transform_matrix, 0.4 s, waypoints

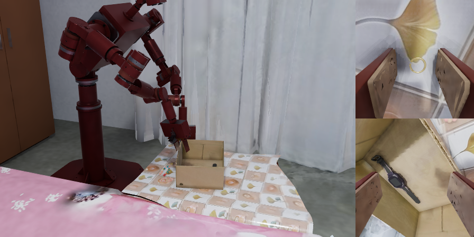R 430 -213 166, 28 11 -95, -89 41 -21, 57. L 336 65 18, 6 -16 -99, -94 -33 0, 31. Camera 959 -1740 905, -32 88 -34, 94 34 0
right matrix: -0.369 -0.886 0.282 0.430 -0.904 0.412 0.113 -0.213 -0.216 -0.214 -0.953 0.166; gripper: 0.057
left matrix: 0.330 -0.942 0.055 0.336 -0.928 -0.335 -0.161 0.065 0.171 0.002 -0.985 0.018; gripper: 0.031

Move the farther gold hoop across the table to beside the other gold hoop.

right matrix: -0.367 -0.886 0.283 0.430 -0.905 0.410 0.111 -0.213 -0.215 -0.215 -0.953 0.166; gripper: 0.056
left matrix: 0.326 -0.944 0.059 0.338 -0.931 -0.331 -0.156 0.069 0.166 -0.004 -0.986 0.014
